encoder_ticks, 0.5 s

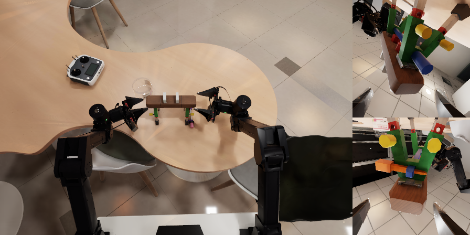R joints 4 140 88 63 -72 -171, 528 -102 132, 23 97 6, -97 22 1, 83. L joints -1 130 74 63 68 150, 518 144 136, 38 -92 2, 84 34 -43, 83. Camera 48 6 877, 48 -1 -88, -3 -100 -1
2093,3638,3053,2765,1227,103,83,2038,3530,2894,2765,2824,3757,83

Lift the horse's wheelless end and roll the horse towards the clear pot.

2092,3635,3054,2772,1230,104,84,2036,3524,2891,2765,2856,3761,84
